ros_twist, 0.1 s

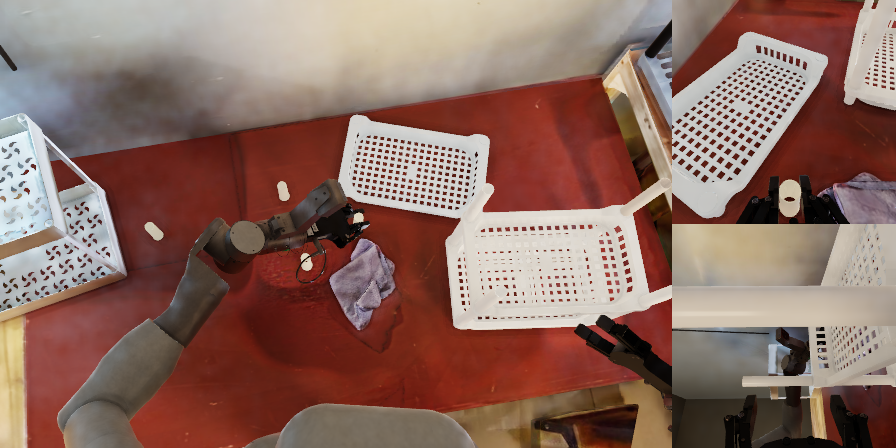R 215 -367 226, 64 76 0, 0 0 -100, 69. L 455 -39 59, 30 -81 -50, -94 -34 0, 18. Camera 106 21 1084, 31 -1 -95, -4 -100 0

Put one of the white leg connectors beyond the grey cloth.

right_twist: {linear: {x: 0.000, y: 0.000, z: 0.000}, angular: {x: 0.00, y: 0.00, z: 0.00}}
right_gripper: {position: 0.070}
left_twist: {linear: {x: 0.000, y: 0.002, z: -0.046}, angular: {x: 0.00, y: 0.00, z: 0.00}}
left_gripper: {position: 0.004}
